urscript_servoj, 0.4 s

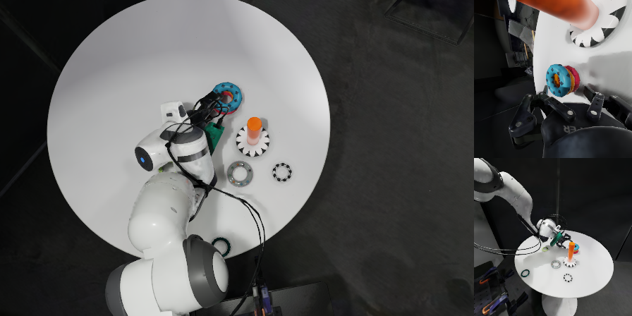R joints 15 52 -20 -92 -80 155 40, 765 -102 72, 51 -60 -61, -39 47 -79, 88. Camera 323 -88 1294, 21 -4 -98, -20 -98 -1
servoj([0.2591, 0.9046, -0.3568, -1.6124, -1.4047, 2.7031, 0.6897])
rq_move(0)

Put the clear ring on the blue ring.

servoj([0.3058, 0.7974, -0.3553, -1.7467, -1.3957, 2.6699, 0.6269])
rq_move(1)
